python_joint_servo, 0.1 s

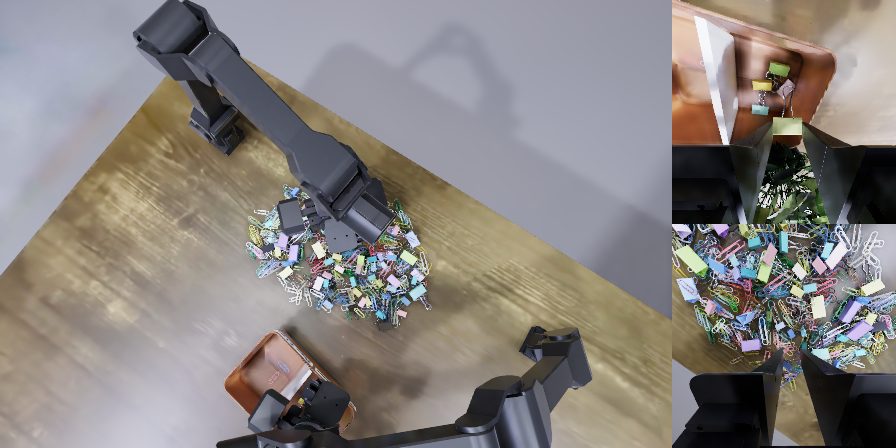R joints -2 99 72 -61 0 37, 26 -87 83, 0 2 -100, 75 -66 -1, 19. L joints 43 134 129 -82 -15 132, 362 101 112, 21 14 -97, -7 99 13, 29. Camera 152 7 772, -17 -11 -98, -57 82 0
right.servo_j([-0.029, 1.734, 1.258, -1.067, 0.003, 0.639])
right.gripper.move(0.019)
left.servo_j([0.753, 2.345, 2.250, -1.423, -0.257, 2.306])
left.gripper.move(0.029)

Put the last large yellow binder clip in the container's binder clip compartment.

right.servo_j([0.053, 1.825, 1.344, -1.084, -0.001, 0.636])
right.gripper.move(0.020)
left.servo_j([0.772, 2.426, 2.275, -1.354, -0.269, 2.406])
left.gripper.move(0.023)
